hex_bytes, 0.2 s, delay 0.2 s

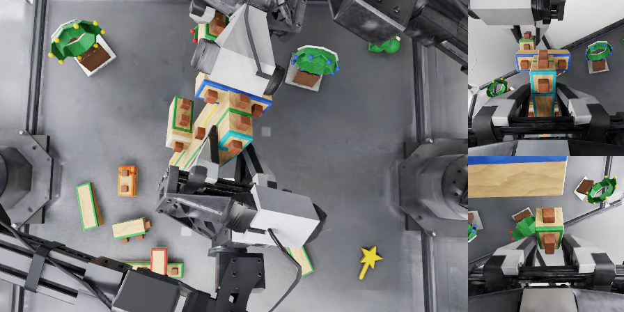R -24 427 220, -38 92 11, -91 -39 17, 31. L -5 406 60, -1 43 90, 90 40 -18, 31. Camera 712, 1 100 9, 100 -1 0

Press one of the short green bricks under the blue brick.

8337FB7DF800800800FFF7FD8017F8800800800FFF
